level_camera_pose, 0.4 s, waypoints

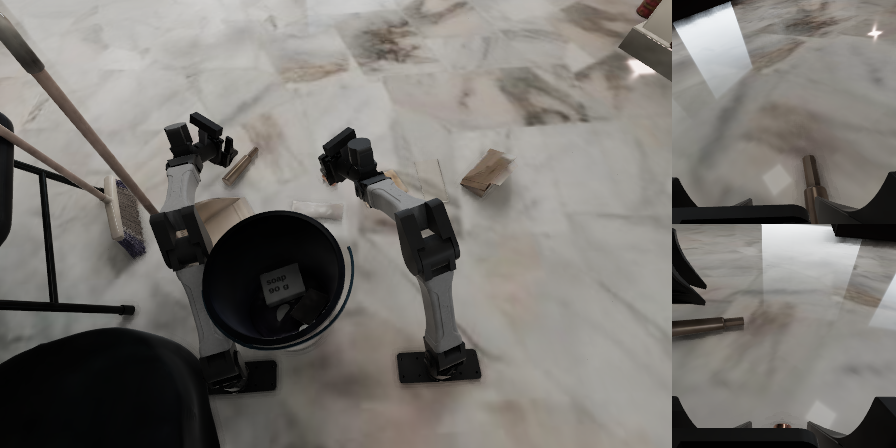R -39 858 659, -62 37 70, 74 -3 67, 51. L -364 870 743, 43 40 81, 84 15 -52, 59. Camera 951, -2 88 47, 100 2 0
R490715415438537570574497567051 L409718436543540581584515448059

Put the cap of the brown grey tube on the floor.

done
